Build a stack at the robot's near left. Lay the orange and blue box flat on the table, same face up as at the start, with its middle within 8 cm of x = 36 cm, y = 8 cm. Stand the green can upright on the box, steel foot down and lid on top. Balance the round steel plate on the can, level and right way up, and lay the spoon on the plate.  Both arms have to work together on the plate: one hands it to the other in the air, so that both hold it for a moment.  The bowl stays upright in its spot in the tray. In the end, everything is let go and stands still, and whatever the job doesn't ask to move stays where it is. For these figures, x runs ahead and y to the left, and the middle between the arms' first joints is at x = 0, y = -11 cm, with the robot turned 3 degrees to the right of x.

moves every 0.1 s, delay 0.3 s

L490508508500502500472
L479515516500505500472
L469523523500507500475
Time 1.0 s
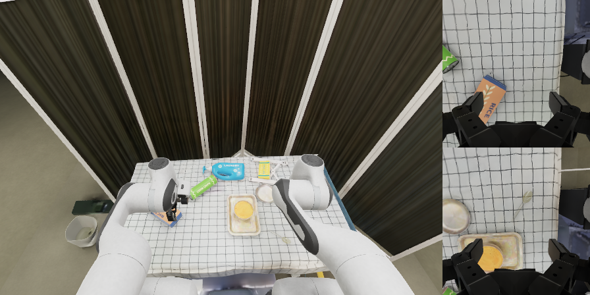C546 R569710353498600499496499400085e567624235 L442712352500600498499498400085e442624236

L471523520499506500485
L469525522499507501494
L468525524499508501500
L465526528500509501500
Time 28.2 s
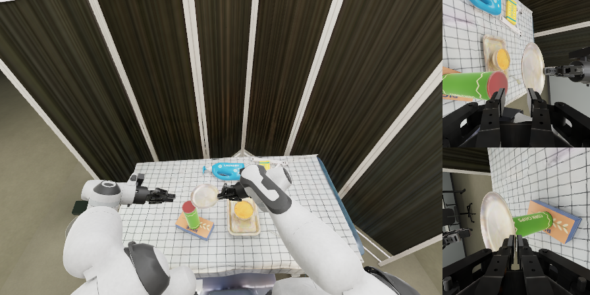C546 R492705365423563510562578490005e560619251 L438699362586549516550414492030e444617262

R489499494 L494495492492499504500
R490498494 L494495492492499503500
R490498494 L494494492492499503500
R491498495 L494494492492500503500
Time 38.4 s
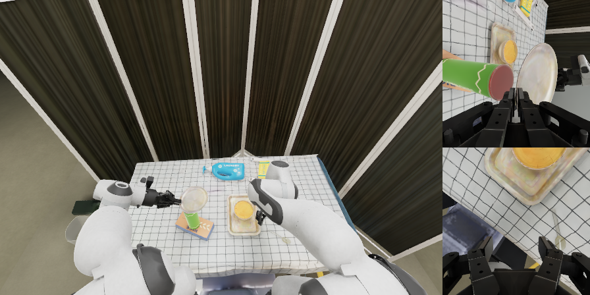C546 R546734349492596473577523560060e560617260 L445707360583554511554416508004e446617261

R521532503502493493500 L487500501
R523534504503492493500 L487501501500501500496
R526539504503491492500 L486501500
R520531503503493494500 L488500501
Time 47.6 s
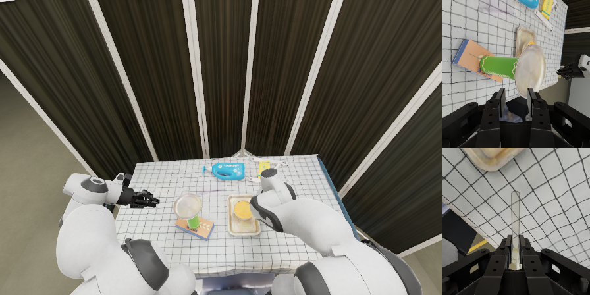C546 R567743353528594480557500582009e560617266 L420702356574566510566425508030e443617263

R499501502
R499501502
R499501502
R499501502
R481487503501502500491
R463472505501505500491
R448459506501507500491
R441449505500509499491
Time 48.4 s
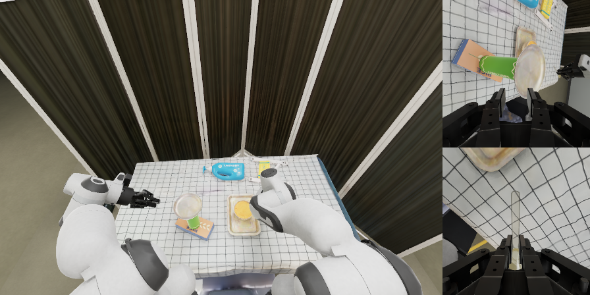C546 R567743353528594481557500582009e560617266 L420701356574566510566425508030e443617263

R439446504500510499491
R441446503500510499491
R442448503500510499491
R442450503499511499491
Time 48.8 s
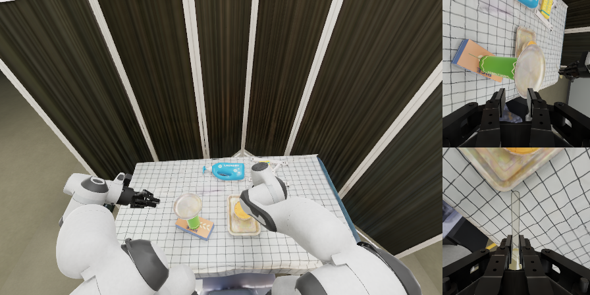C546 R552734355524595481562500579009e559617263 L420701356574566510566425508030e443617263

R440453503499511499491
R438456504498511499491
R442464505497511499491
R447472506497510499491
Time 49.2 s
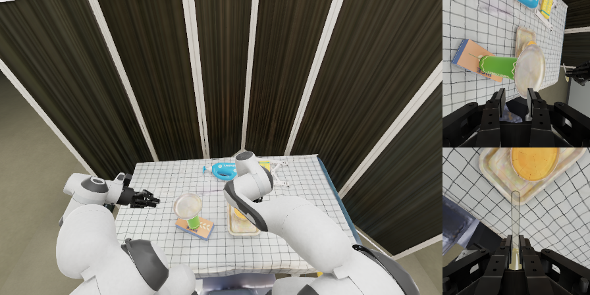C546 R533718355522596481568499573009e558617261 L420701356574566510566425508030e443617263

R452478507496509499491
R467486506496507499491
R466488505496507499491
R463488505496508499491
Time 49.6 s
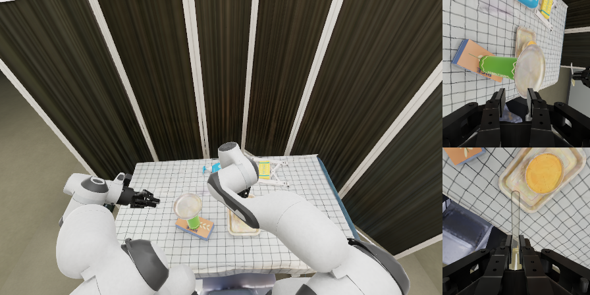C546 R518708356520596481573498568009e557617263 L420701356574566510566425508030e443617263

R457487504497508499491
R465489503497507499491
R463491504497507499491
R461493504497507499491
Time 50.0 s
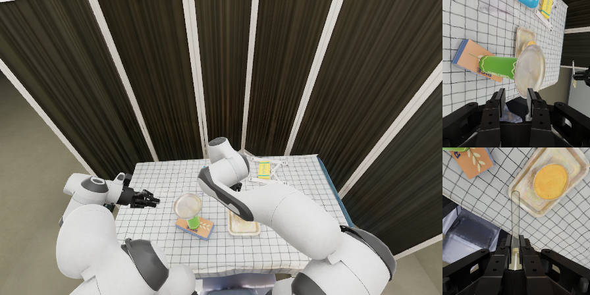C546 R506703357518596480578499563009e556617271 L420701356574566510566425508030e443617263

R455494505497508499491
R465496505497506499491
R464498506497506499491
R463500507497507498491
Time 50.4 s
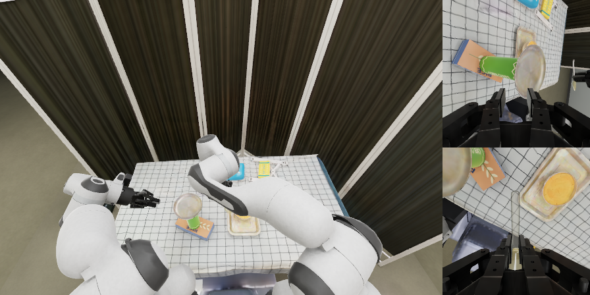C546 R496701357516596479581499559009e555617276 L420702357574566510566425508030e443617263

R458501508498507498491
R468500508498506497491
R466502509499506497491
R464502510499506497491
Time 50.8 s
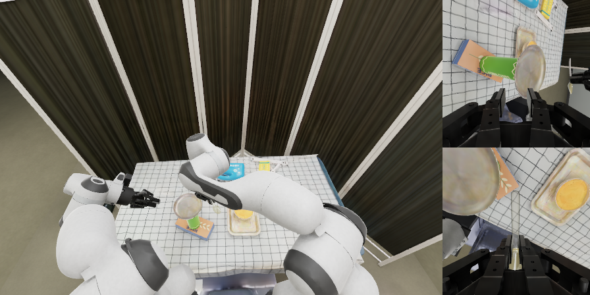C546 R482701357513597477584501554009e554619285 L420702357574566510566425508030e443617263

R461502510499506497491
R467502509499505497491
R472505509499504497491
R477507510499504497491
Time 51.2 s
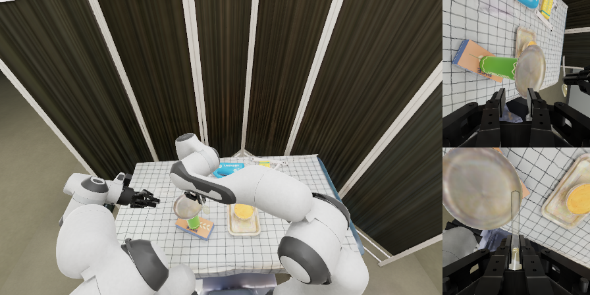C546 R470702358511597477587502549009e551621293 L420702357574566510566425508030e443617263

R480507510499504497491
R483506509499503497491
R486505508499503497491
R489504508499502497491
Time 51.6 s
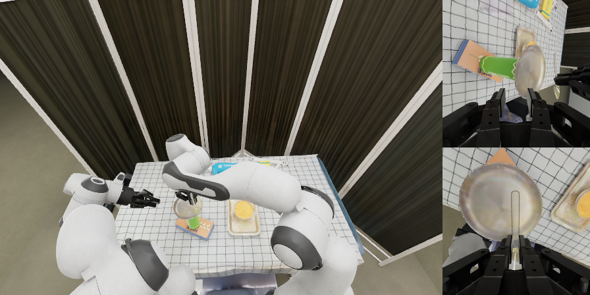C546 R461703358510597476589502546009e548625300 L420701357574566511566425508030e443617263

R491503507500502497491
R493502507500502497491
R493502507500502497491
R493502507500502497491
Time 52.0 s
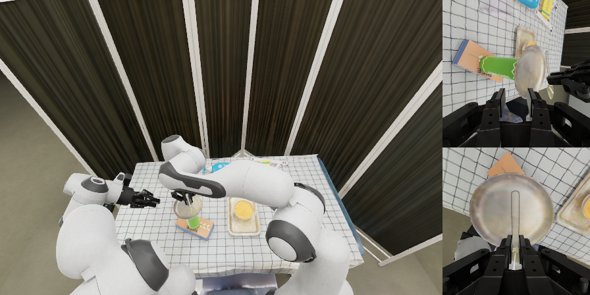C546 R456706359510596475589503545009e545627304 L420701357574566511566425508030e443617263

R496502507500502497491
R499501507500502497491
R501500507500501497491
R503499506500501497491
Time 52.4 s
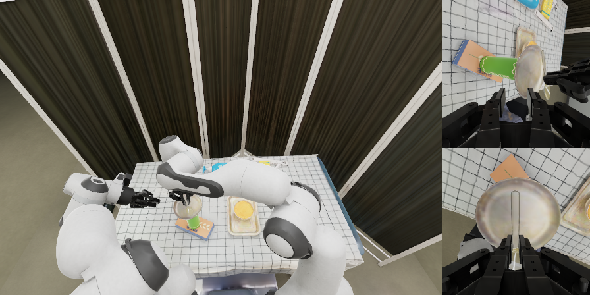C546 R453706359509596475590503544009e544628306 L420701357574566511566425508030e443617263

R503499506500501497491
R502499504
R500500503
hold
